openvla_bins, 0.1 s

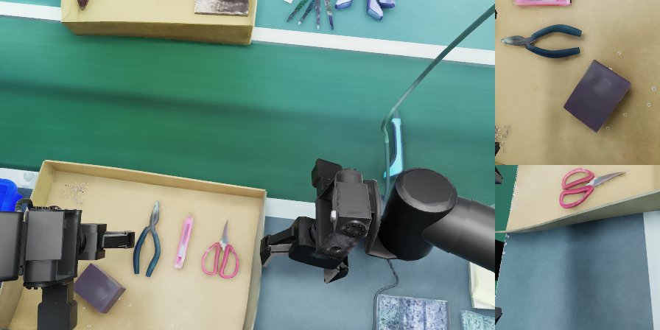R 78 185 724, -31 64 70, 95 28 16, 106. L -263 128 744, 1 11 99, -100 -2 1, 106. Camera 860, 0 -34 -94

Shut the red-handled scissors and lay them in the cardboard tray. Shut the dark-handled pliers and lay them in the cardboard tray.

128 128 128 128 128 128 254 128 128 128 128 128 128 253
